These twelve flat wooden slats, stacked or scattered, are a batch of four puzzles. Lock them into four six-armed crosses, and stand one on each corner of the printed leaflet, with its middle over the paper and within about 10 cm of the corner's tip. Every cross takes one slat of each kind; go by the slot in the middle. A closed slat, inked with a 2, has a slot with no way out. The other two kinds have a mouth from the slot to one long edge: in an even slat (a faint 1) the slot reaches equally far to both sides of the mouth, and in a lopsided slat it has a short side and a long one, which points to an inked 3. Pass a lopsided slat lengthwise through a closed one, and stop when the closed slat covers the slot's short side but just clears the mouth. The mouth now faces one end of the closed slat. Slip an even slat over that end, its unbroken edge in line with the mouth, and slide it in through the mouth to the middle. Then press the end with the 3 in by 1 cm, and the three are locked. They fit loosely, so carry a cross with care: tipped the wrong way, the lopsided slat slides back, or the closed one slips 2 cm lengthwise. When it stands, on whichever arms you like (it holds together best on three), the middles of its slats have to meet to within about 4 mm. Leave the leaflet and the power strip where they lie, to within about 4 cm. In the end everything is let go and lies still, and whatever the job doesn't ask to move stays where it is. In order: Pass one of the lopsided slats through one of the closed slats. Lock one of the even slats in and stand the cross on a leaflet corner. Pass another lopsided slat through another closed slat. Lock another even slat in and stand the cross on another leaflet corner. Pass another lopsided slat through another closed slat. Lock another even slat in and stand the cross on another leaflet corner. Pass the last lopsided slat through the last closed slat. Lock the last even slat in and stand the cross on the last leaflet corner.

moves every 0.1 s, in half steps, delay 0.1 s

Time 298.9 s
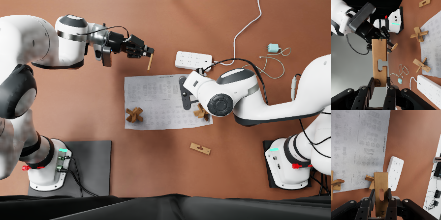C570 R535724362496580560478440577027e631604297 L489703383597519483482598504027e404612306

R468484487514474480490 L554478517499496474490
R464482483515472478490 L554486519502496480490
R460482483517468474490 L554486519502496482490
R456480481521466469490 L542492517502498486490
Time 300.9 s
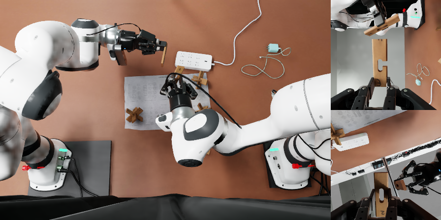C570 R510697354493532594404472502027e614607296 L502697386599500484500600501027e415618309

R432490498515490464490 L498496498
R440500503509492470490 L498496498
R452508501505496478490 L498496498
R466516507502498484490 L498496498
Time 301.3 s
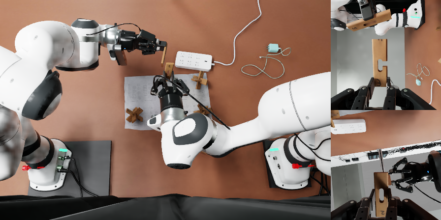C570 R503692355493524597401487496027e608609296 L502697386599500484500600501027e415618309

R476524511500498488490 L498498498
R482528512498498490490
R484528516496498490490
R484528516496498492490 L498502498
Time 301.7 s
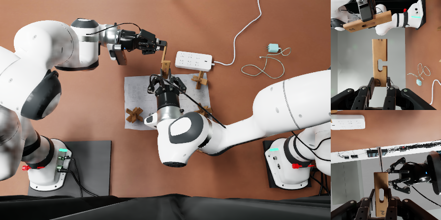C570 R501692357493522597401490495027e606610297 L502696386599500484500600501027e415618309

R484530516496498492490 L498502496
R482532514494498492490 L498502496
R482532506494496492490 L498502496
R480530502494496492490 L498502498
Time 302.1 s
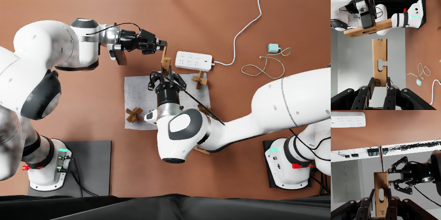C570 R501692360494521598401490496027e605610298 L502696386599500484500600501027e415618309

R480530498492496494490
R480530496492496494490
R482530496492496494490
R482530496492496492490
